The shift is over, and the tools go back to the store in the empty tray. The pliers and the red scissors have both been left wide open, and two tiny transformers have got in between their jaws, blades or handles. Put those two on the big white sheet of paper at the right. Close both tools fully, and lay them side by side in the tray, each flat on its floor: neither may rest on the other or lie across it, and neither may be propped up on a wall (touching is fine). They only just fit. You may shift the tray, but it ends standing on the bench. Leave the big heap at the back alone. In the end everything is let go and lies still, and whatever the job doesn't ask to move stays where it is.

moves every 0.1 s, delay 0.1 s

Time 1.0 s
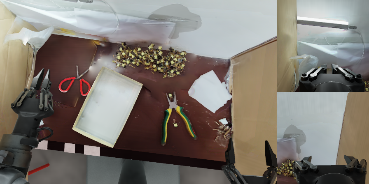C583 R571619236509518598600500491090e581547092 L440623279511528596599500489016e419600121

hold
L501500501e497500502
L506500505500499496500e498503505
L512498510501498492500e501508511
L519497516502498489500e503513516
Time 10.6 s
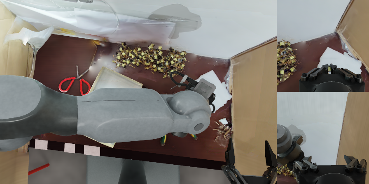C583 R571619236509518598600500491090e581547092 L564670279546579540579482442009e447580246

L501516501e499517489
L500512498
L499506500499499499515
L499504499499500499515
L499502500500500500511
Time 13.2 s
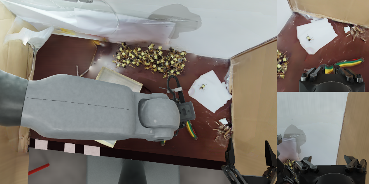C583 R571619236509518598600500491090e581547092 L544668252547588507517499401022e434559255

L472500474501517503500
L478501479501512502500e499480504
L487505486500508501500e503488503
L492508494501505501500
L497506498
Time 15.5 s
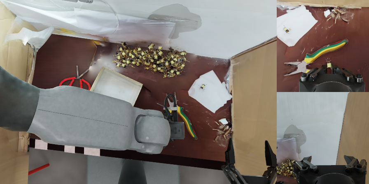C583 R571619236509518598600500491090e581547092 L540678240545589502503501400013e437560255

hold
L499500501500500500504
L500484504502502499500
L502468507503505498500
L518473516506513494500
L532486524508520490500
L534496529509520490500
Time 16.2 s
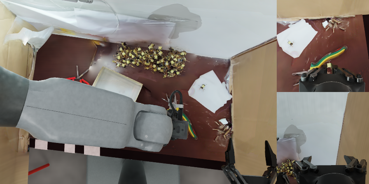C583 R571619236509518598600500491090e581547092 L546669243551586500488507401013e438554257

L534499534509519490500e512507499
L537502539508514492500e513519496
L540506544507506494500
L537508539506502497500
L531511532504498498500e502560477
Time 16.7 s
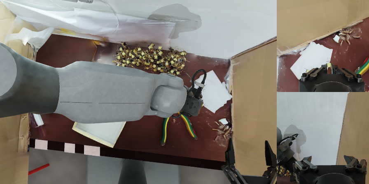C583 R571619236509518598600500491090e581547092 L564670260561579496464524410013e446559256

L520512519501497498500
L509514509499498498500
L503511506
L502508501
L502503500500499499514
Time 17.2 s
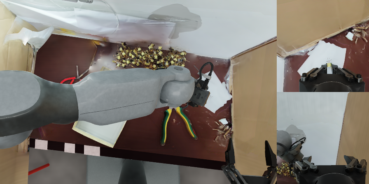C583 R571619236509518598600500491090e581547092 L571676267563578499465528411013e447578248

L501501500500499500510
L501499501500500500507
Le498506496
Le498506496
hold
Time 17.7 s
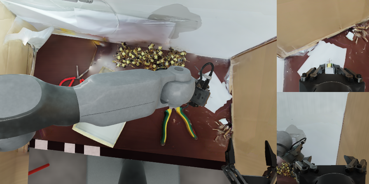C583 R571619236509518598600500491090e581547092 L571676267563578499464528411023e447580247

hold
hold
hold
hold
hold
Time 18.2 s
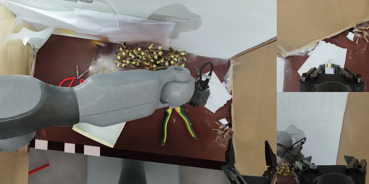C583 R571619236509518598600500491090e581547092 L571676267563578500465528410023e447580247

hold
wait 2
L493488498501503503500
L486476497501507505500
L482474496505513509540
L476483493508516513540
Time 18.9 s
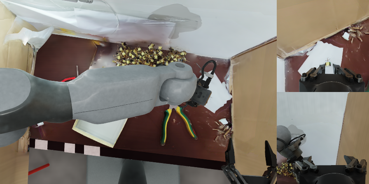C583 R571619236509518598600500491090e581547092 L567671266558582496457526413029e445575249

L477488490509518513540
L478490491509519513536e505480508
L478493491509519512524e502494502
L482492489507518511512
L482494487506519511500
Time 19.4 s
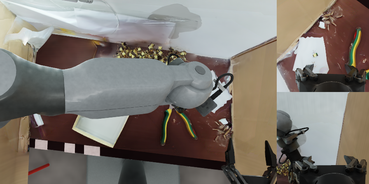C583 R571619236509518598600500491090e581547092 L554668261534594495426524437087e446565254

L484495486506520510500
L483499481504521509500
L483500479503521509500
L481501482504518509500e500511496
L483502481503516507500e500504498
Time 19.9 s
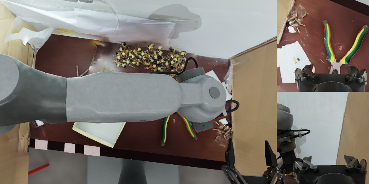C583 R571619236509518598600500491090e581547092 L543667254513599496405511470088e447568253

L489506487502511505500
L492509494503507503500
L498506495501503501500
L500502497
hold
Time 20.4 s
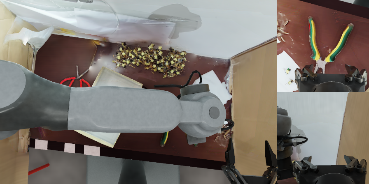C583 R571619236509518598600500491090e581547092 L538670250506600499402506483088e447571251

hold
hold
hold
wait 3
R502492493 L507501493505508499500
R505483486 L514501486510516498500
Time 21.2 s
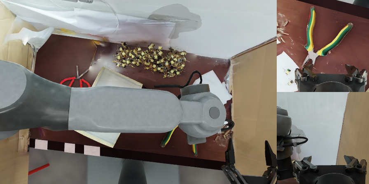C583 R571618236509518598600500491090e581545092 L538670250506600501401506486088e447573250

R506481482 L518502476510519498500
R505482482 L517501479511519497500e501532480
R504487486 L518501479512518497500
R503491490 L517501481513519499500
R502496495 L513508482509514499500
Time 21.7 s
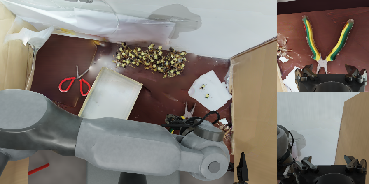C583 R573609229508518598600500491090e582531092 L546671243513597522403508522088e447587241

R501499498 L510513486506509498500
L504515495503505500500
L499517495
L499513499
L499511500
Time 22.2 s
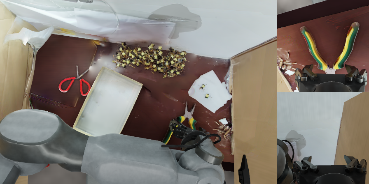C583 R573609228508518598600500491090e582529092 L550676239517595528406507534088e448597233

L499509500
L499506499
L499503499
L499502499
L499502499
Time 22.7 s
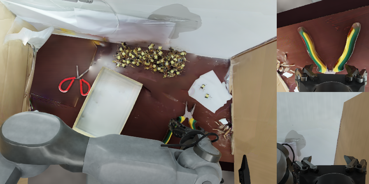C583 R573609228509518598600500491090e581529092 L549679239517595528406507534088e448598232

L499502499
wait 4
L500500500500500500460
L500500500500500500460
L499500500500500500460
L499500500500500500460
L500500500500500500460
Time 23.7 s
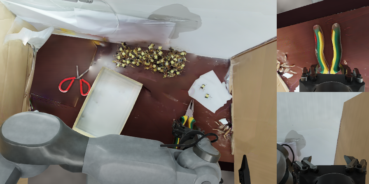C583 R573609228509518598600500491090e581529092 L549679239517595528406507534061e448598232

L500500500500500500460
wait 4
L500484500500503501490
L500468501499506501490
L503451508498513501490
L502445513498519503490
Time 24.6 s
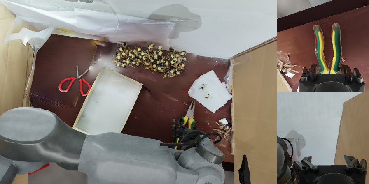C583 R573609228509518598600500491090e581529092 L548672238516596524409505541061e447594236

L501451518500515502490e496459532
L501461516500510500490e498461527
L501479510501505500490
L502492504
L503497500
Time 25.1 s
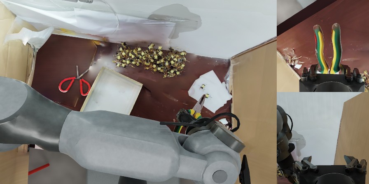C583 R573609228509518598600500491090e581529092 L547656244517597519418503557061e445580247

L502497500
L502498500
L502498500
L502498500
hold
L499500502e498496502
L494501505502503499490e493487507
L485504508504506499490e486475514
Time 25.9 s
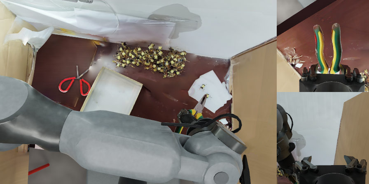C583 R573609228509518598600500491090e581529092 L547655244518596519419504558061e444577248

L474507513506507500490e481462518
L465508516506508501490e478451519
L453508518505509501490e473442518
L442507519504509501490e469434514
L432504518503508502490e468429508
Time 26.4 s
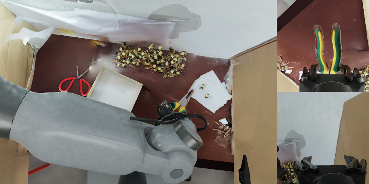C583 R573609228509518598600500491090e581529092 L531658250523594524428500569061e433555255

L426499514501507503490e469427501
L424494510499505502490e469428493
L426489506497503501490e470432487
L432485501496501500490e472439482
L443482497496499499490e476448480
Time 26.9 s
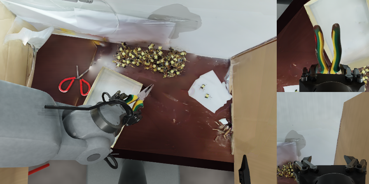C583 R573609228509518598600500491090e581529092 L496656255525595520435501576061e418521254

L455483493497498498490e481459480
L468486493497498498490e486470484
L481492494e491483490
L492497499e496494496
L498500499
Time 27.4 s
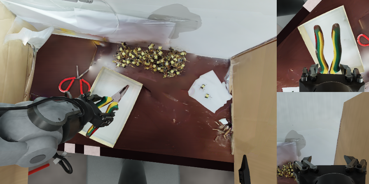C583 R573609228509518598600500491090e581529092 L479649253527595516433506574061e410504247

hold
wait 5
L501515500
L501530500500501499490
L499546497
L499553498
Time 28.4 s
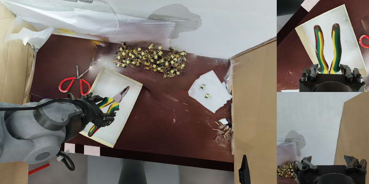C583 R573609228509518598600500491090e581529092 L480657253529594516434507575061e412510249

L499546498
L498536500
L499524501
L499518500e497519501
L500511500e494515499
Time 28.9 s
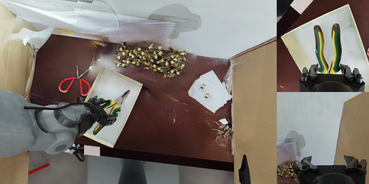C583 R573609228509518598600500491090e581529092 L480675253529595516434507575061e416527254

L500508499
L501504500500500500514
L501503500500500501509
L501501500500500501507
Le496503499
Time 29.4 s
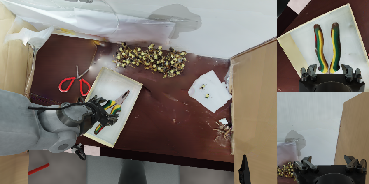C583 R573609228509518598600500491090e581529092 L480677253528595516434507575068e415530254

L500501499e496503499
L500502498
hold
hold
hold
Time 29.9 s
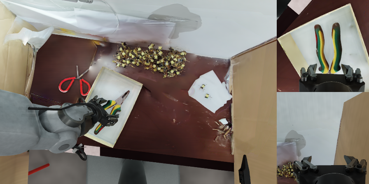C583 R573609228509518598600500491090e581529092 L480678252528595516434507575069e414530253

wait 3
L500484501
L500468500
L493460507499499501500
L484461510497498504500
L469474520495497508500
L459488525492497511500
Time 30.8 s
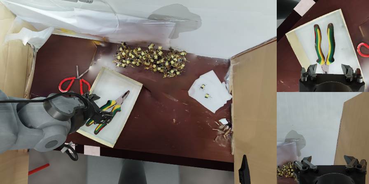C583 R573609228509518598600500491090e581529092 L474663255522597512432507573069e410517250

L452494531491493514500
L453492532490489515500
L459496530490486512500
L463500531491484511500
L476517525491482510500
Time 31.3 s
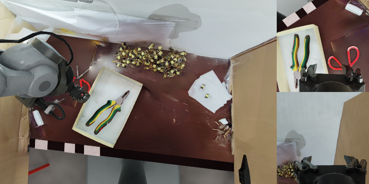C583 R573609228509518598600500491090e581529092 L452660266499600493419503559069e413509249

L491531521492481508500
L493531516493487506500
L490524517495491504500
L493517512498494502500
L497514506499497501500
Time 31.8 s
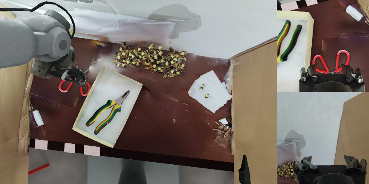C583 R573609228509518598600500491090e581529092 L447671275491597478407500537069e422521255

L499507501
L500503501
L500500500e505498501
hold
hold
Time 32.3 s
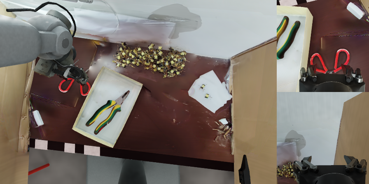C583 R573609228509518598600500491090e581529092 L446674275491597477406500535069e423525256

L500499502
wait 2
L499501498
L498503496
L498504495
L497505495
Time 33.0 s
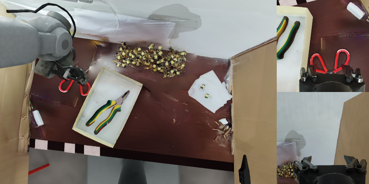C583 R573609228509518598600500491090e581529092 L446675275491597478406500535069e423525256

L497507494
L497507494499501500500
L498507495
L499508497
L499507498
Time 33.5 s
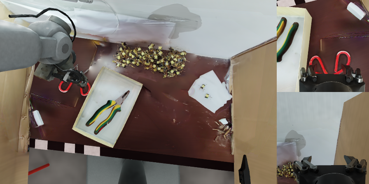C583 R573609228509518598600500491090e581529092 L445677273491597477407500536069e423526256

L499506498
L499506499
L499506499
L500506499
L500506499
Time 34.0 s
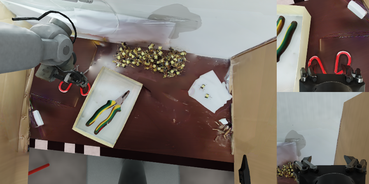C583 R573609228509518598600500491090e581529092 L445680273491597477406500535069e423528257

L500506498
L500500500
hold
L500500500
hold
L500499499500500500460
L500499499500500500460
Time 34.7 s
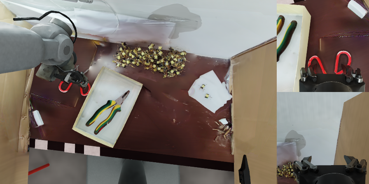C583 R573609228509518598600500491090e581529092 L445680273491597477406500535063e424529257

L499500499500500500460
L499501499500500500460
L499501499500500500472
L499500499500500500482
L499500499500500500482
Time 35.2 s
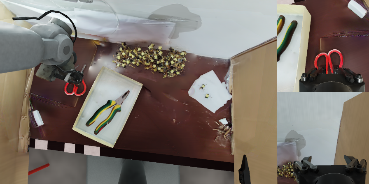C583 R573609228509518598600500491090e581529092 L445679274491597477406500535018e423527256

L500500499500500500482
L500500500
L500483500
L500465500
L503461503500491500490
L505467501500481500490
L508477499499478500490
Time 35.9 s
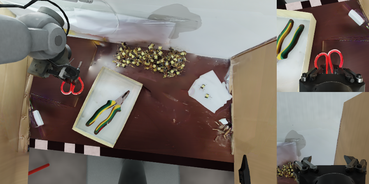C583 R573609228509518598600500491090e581529092 L446668273494597476403500526018e421519255

L510483501499476500490
L511488501499476499490
L510490501500476499490
L509491501500476500490e483498494
L510492500499476500490e481501494
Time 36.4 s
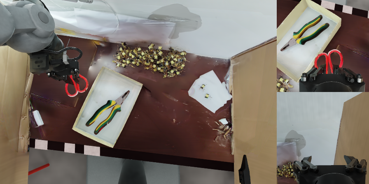C583 R573609228509518598600500491090e581529092 L452661273506596474402501480019e419513253

L514492500500475498490
L513493499500476499490
L512493500500476499490
L513493501500476499490
L512495500500476499490
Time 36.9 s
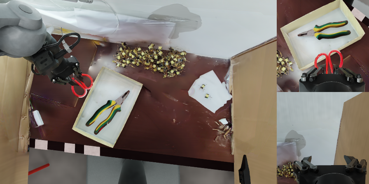C583 R573609228509518598600500491090e581529092 L458658274518596480422502438019e411512250

L513496500500476499490
L513497500500476499490
L514498501500476500490
L514499501500476500490
L514501500501476499490e485509495
